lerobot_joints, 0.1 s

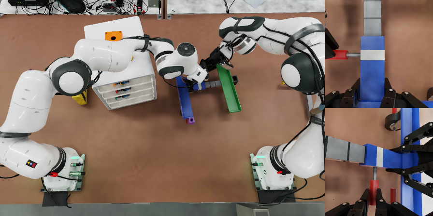R joints 28 31 -9 -113 59 117 143, 478 -188 73, -35 61 -71, -15 71 69, 15. L joints -27 60 -45 -79 44 130 4, 397 -133 62, 1 -18 -98, -99 -13 1, 39. Camera -98 20 1039, 36 0 -93, -1 -100 -1
{"right_j1.pos": 27.9, "right_j2.pos": 31.1, "right_j3.pos": -9.2, "right_j4.pos": -112.6, "right_j5.pos": 58.7, "right_j6.pos": 117.3, "right_j7.pos": 143.1, "right_grip.pos": 17, "left_j1.pos": -27.1, "left_j2.pos": 59.9, "left_j3.pos": -45.0, "left_j4.pos": -78.6, "left_j5.pos": 43.7, "left_j6.pos": 129.6, "left_j7.pos": 4.1, "left_grip.pos": 44}

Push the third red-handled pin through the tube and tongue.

{"right_j1.pos": 28.1, "right_j2.pos": 29.5, "right_j3.pos": -8.7, "right_j4.pos": -115.3, "right_j5.pos": 59.8, "right_j6.pos": 119.0, "right_j7.pos": 141.5, "right_grip.pos": 0, "left_j1.pos": -26.9, "left_j2.pos": 60.4, "left_j3.pos": -44.9, "left_j4.pos": -78.2, "left_j5.pos": 43.7, "left_j6.pos": 130.2, "left_j7.pos": 4.3, "left_grip.pos": 0}
